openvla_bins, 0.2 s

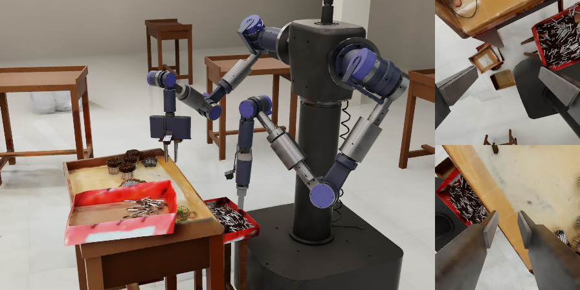R -181 54 2011, 0 98 22, -98 -4 20, 28. L 75 177 1700, -6 94 35, 3 -34 94, 89. Camera 808, 0 -94 -34

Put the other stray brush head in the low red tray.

130 147 90 124 100 120 80 129 127 115 127 121 124 255
